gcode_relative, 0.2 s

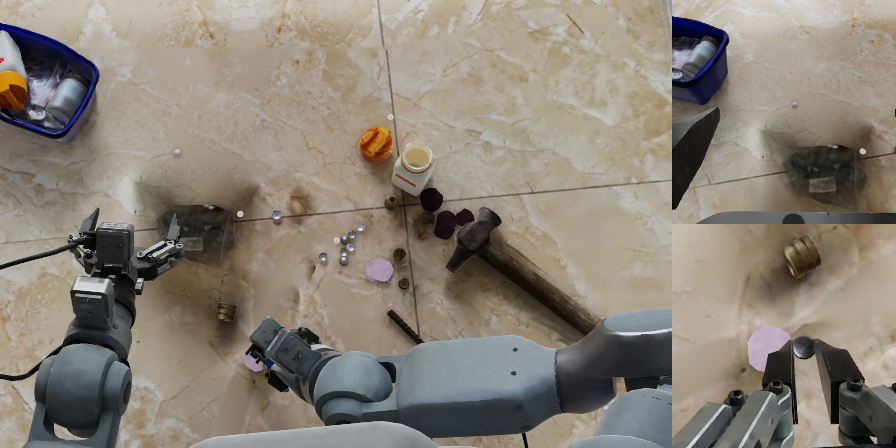R 256 67 69, 34 38 -86, 75 -67 0, 14. L 431 216 246, 82 -12 -56, -16 -99 -3, 101. Camera 96 -18 1447, 24 -2 -97, -10 -99 0

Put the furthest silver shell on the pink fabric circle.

T1 G91 G1 X-5.4 Y6.1 Z-1.1 A0.0 B0.4 C0.8 S11.7
